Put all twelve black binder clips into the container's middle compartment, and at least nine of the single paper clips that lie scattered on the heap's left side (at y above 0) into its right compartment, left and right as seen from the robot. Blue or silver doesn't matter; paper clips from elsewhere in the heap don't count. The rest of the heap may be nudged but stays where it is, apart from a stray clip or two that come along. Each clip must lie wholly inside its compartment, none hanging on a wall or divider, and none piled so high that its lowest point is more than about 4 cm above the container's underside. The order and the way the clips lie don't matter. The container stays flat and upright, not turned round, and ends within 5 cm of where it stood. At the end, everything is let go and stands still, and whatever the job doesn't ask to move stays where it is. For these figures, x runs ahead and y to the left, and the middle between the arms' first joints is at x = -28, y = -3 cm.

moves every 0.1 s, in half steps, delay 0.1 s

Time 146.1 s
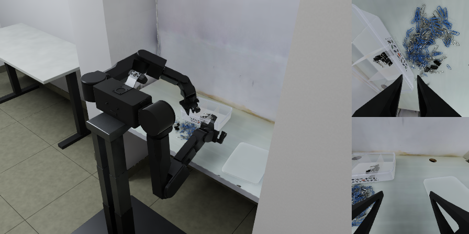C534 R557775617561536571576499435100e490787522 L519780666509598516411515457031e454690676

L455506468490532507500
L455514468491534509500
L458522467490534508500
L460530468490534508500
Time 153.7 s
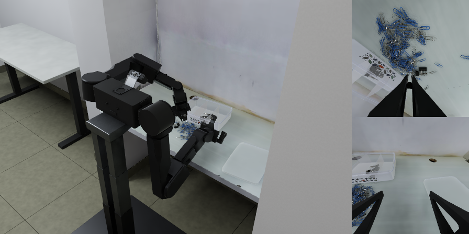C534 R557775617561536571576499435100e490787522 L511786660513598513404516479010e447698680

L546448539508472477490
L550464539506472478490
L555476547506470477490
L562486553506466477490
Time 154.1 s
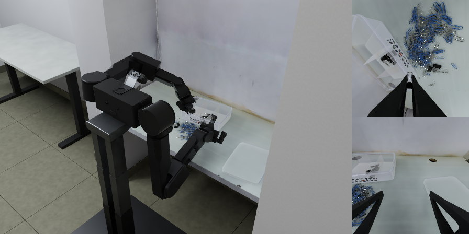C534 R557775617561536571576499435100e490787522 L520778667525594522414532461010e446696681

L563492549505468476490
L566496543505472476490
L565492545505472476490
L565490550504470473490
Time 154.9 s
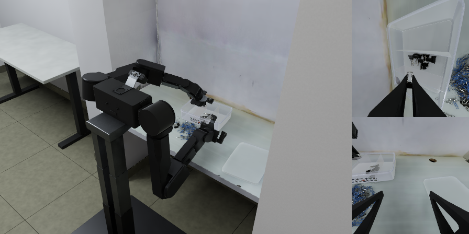C534 R557775617561536571576499435100e490787522 L545775684544581539453558433010e453705676

L534546542502490492490
L521548540502490496490
L512540536503492499490
L510532531504496500490
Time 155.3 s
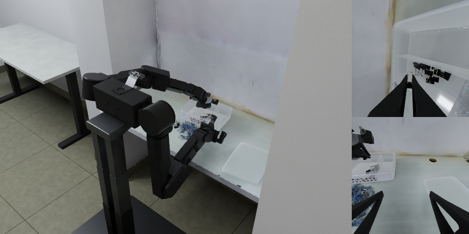C534 R557775617561536571576499435100e490787522 L552782689548578541462560430010e459711671

L508528526
L505524522
L505520518
L503514517
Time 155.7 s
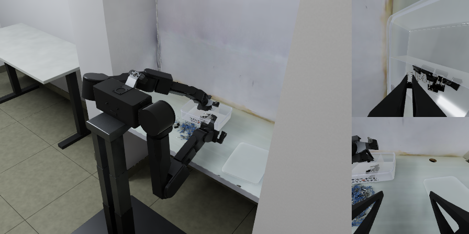C534 R557775617561536571576499435100e490787522 L554788692548577542463561429010e463714667

L502512514
L502512514
L504512515
L503512512
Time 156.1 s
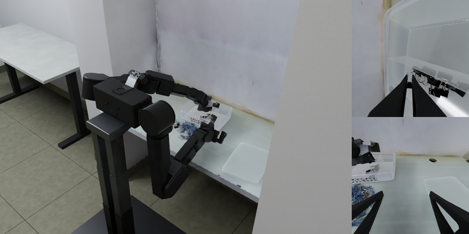C534 R557775617561536571576499435100e490787522 L555791694548577542464561429010e465716664

L501506512
L500502509
L500498509
L500498504
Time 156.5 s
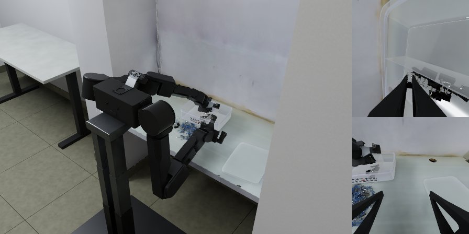C534 R557775617561536571576499435100e490787522 L555793695547577542464561429010e467717662

L500498504
L501498503
L500498504
L500498504
L501498503
L500498504
L501498503
L500498504
L501498503
L500498504
L501498503
L500498504
L501498503
L500498504
L501498503
L500498504
L501498503
L501498503
L500498504
L501498503
L500498504
L501498503
L500498504504500502518
L501498503504502502518
L503498503504502502515
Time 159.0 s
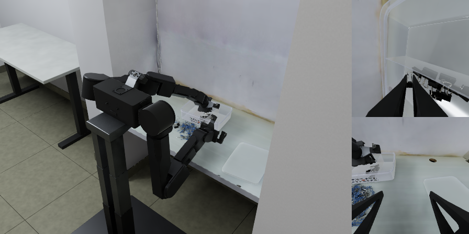C534 R557775617561536571576499435100e490787522 L555793695547577543464561430018e467717662

L502496505
L502496505
L502496505
L502496505
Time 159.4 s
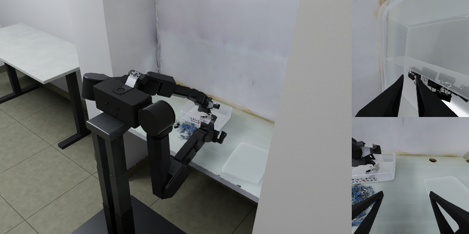C534 R557775617561536571576499435100e490787522 L555793695547577543463561430026e466716663

L492464494
L482432483
L474406466499506497500
L473388468499506497500
L462422454495516506500
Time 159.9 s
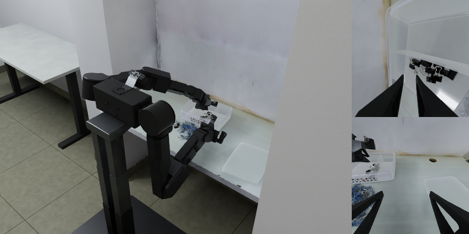C534 R557775617561536571576499435100e490787522 L549783692543579545462560430026e459711671

L451458449493522515500
L460480468497516512500
L455488477496514514500
L442496473494518522500
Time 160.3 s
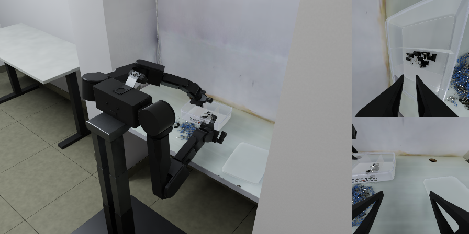C534 R557775617561536571576499435100e490787522 L541776683539584537450553432027e451704678

L450488484497516516500
L447488487497516516500
L438494476493520519500
L447494480495516515500
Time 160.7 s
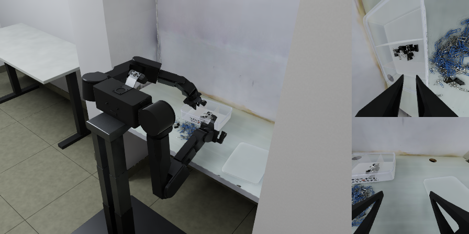C534 R557775617561536571576499435100e490787522 L531777679532590529437543436027e447702680

L446494484495516515500
L438494476493520519500
L446492484495516515500
L448500485493518515500
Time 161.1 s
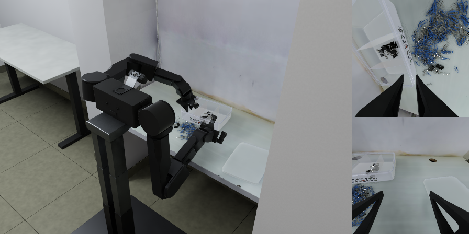C534 R557775617561536571576499435100e490787522 L518778672521596519422528444027e442698683

L440510477489522519500
L452510485493516515500
L462522491494514513500
L461536484489520515500
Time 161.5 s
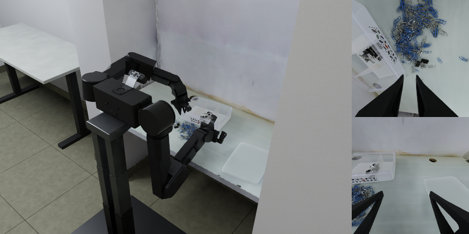C534 R557775617561536571576499435100e490787522 L508781667511599510413514454027e440698684

L466538493492514514500
L477542503498508510500
L483542503497506507500
L487538499497506507500
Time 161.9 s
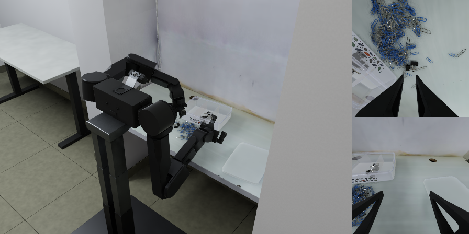C534 R557775617561536571576499435100e490787522 L502788664504600502407504463027e440700684

L495526502500504504500
L500520504
L502520510
L501520507
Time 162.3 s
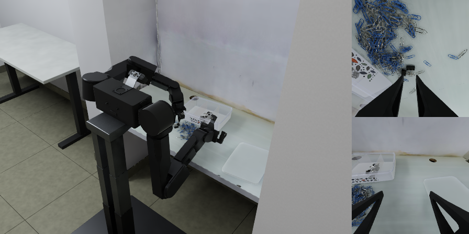C534 R557775617561536571576499435100e490787522 L500793663501600500406501465027e441703683

L502518505
L504516506
L504516506
L503518508
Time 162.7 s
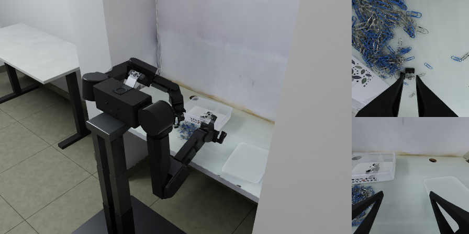C534 R557775617561536571576499435100e490787522 L500796663501600500406501465027e441706683

L501512507
L501506507
L503500508
L503500508
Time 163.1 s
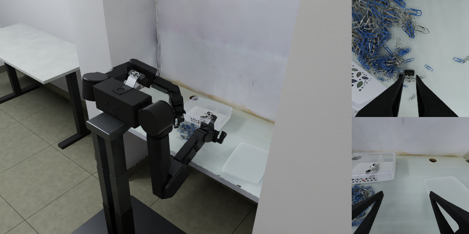C534 R557775617561536571576499435100e490787522 L500798663501600500406500465027e442707683

L504500506
L503500508
L504500506
L504500506
L502500505
L502500505
L502500505
L502500505
L502500505
L502500505
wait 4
L501506498500500500507
L502510496500500500507
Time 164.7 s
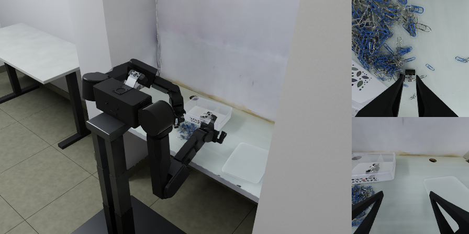C534 R557775617561536571576499435100e490787522 L500798664501600501406501465028e442707683

L500510496
L498514495
L497518497
L497514497
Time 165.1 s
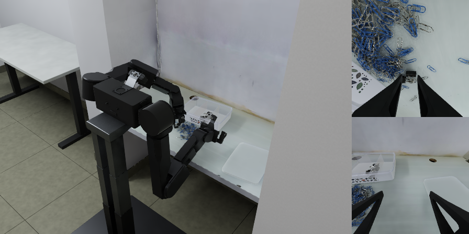C534 R557775617561536571576499435100e490787522 L501800664501600501406501465033e443708682

L497514497
L499516497
L497514497
L497510497
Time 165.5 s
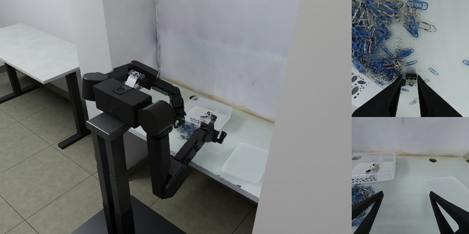C534 R557775617561536571576499435100e490787522 L501802663501600501406501465033e443709682

L498504499
hold
L497502497
L497502497
L497502497
L497502497
L497502497
L497502497
L497502497
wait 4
L500500500500498500466
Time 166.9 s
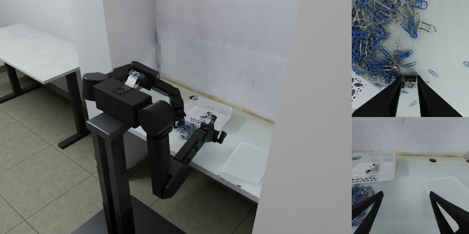C534 R557775617561536571576499435100e490787522 L500803663501600501406501465033e443710682

L500500500500498500466
L499500497500500500477
L499500497500500500477
L499500497498500499477
L499500497
L499500497
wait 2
L507492481
L513482462501498498490
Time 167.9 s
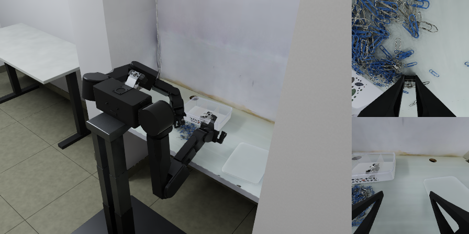C534 R557775617561536571576499435100e490787522 L501803663501600501407501464023e443710682

L527454470504492491490
L540428485506488487490
L549404509510482483490
L557388529514478475490
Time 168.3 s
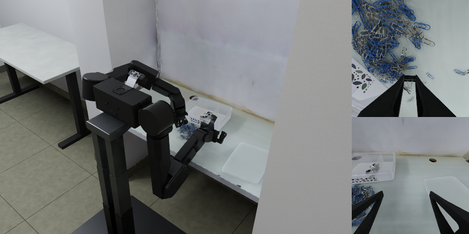C534 R557775617561536571576499435100e490787522 L503798659503600504410504457023e443709682

L556398532511478476490
L552414535510478478490
L558442536507482479490
L562464537507484481490
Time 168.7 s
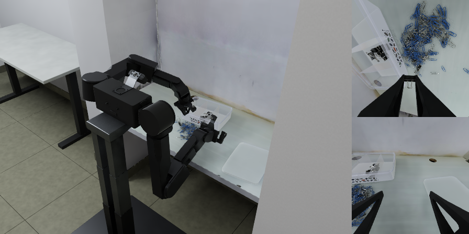C534 R557775617561536571576499435100e490787522 L516779666518597515422524442023e442700683

L561478544507482485490
L565484541507484485490
L570486545508482484490
L569486547506482483490
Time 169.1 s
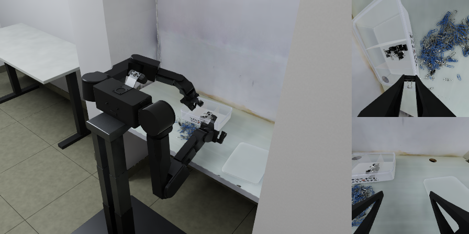C534 R557775617561536571576499435100e490787522 L527775673526594522432534436023e446699681

L568488549506482483490
L566492548505482485490
L564494547505482485490
L564500547504482482490
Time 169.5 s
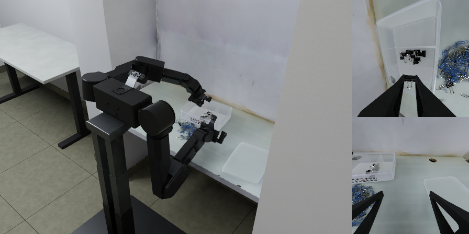C534 R557775617561536571576499435100e490787522 L540773682535590528444544430023e452700677

L563510549504482482490
L544514538502484490490
L524534524503490495490
L514550517502494496490
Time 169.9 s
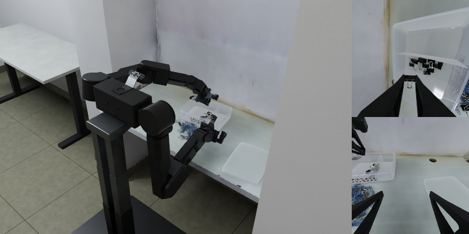C534 R557775617561536571576499435100e490787522 L551776688541585533455550426023e460704671

L505562513
L501554507
L503536508
L502528510
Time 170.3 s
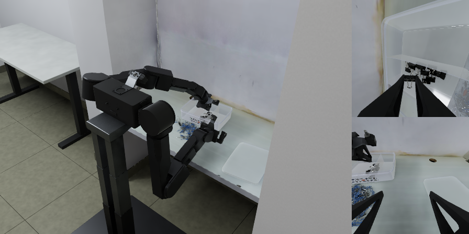C534 R557775617561536571576499435100e490787522 L552787689542585533457550425023e463710667

L500524509
L500520504
L501516503
L503512503
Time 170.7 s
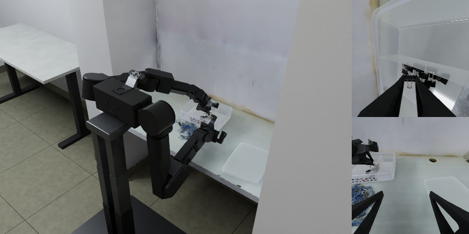C534 R557775617561536571576499435100e490787522 L552791690541585533457550425023e464713666

L503512503
L503514503
L503514503
L503506503
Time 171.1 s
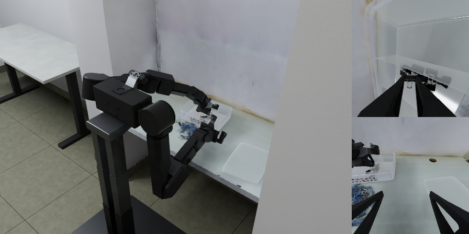C534 R557775617561536571576499435100e490787522 L552794690542585533458550425023e466715664

L502500505
L502496505
L503496503
L503496503
L503498503
L503496503
L503496503
L504496502
L504496502
L504496502
L504496502
L502496501
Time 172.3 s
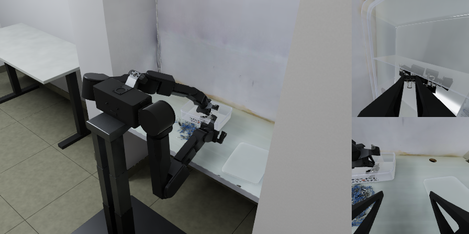C534 R557775617561536571576499435100e490787522 L552795690541585533458550425023e466715663

L501496503
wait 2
L501498503503500499514
L501498503503500499508
L500500500500500500506
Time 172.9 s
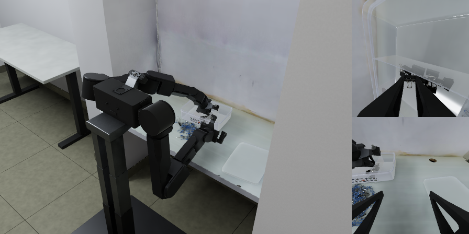C534 R557775617561536571576499435100e490787522 L552795690541584534458551425027e466715663

hold
hold
hold
L492468490
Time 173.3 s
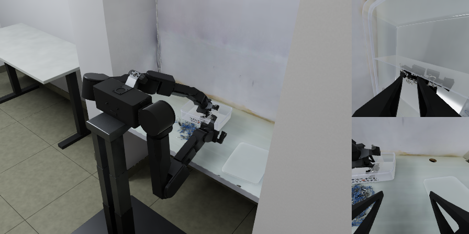C534 R557775617561536571576499435100e490787522 L552795690541584535458551425031e466715664

L482438481
L476412467495506496500
L475392469496504494500
L462418458489498495500
